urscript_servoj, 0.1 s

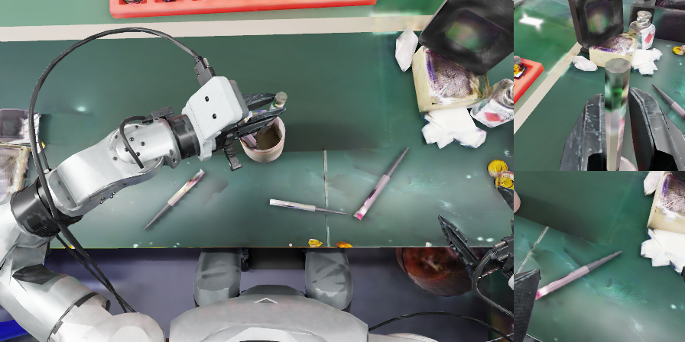R joints 28 -39 -70 -48 35 67 67, 164 -276 192, 74 32 -59, 40 -92 0, 82. L joints -69 71 -50 -28 -85 27 -8, 291 -12 246, 38 -87 -30, -92 -39 -2, 12. Camera 156 -9 701, 12 4 -99, -1 -100 -4
servoj([0.4934, -0.6837, -1.2254, -0.8341, 0.6078, 1.1758, 1.1723]) # right
rq_move(0) # right
servoj([-1.2013, 1.2479, -0.8685, -0.4896, -1.4878, 0.4687, -0.1451]) # left
rq_move(218) # left

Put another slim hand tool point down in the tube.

servoj([-1.0966, 1.2112, -0.8877, -0.4946, -1.3386, 0.3840, -0.1462]) # left
rq_move(255) # left
